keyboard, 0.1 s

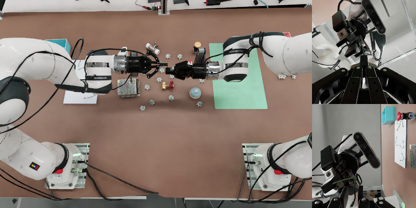R 35 780 433, -100 -1 1, -1 100 -5, 20. L 20 743 445, 100 0 -1, 1 -51 86, 3. Camera 1032, -3 94 33, 100 3 0

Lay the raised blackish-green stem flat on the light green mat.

L> x3
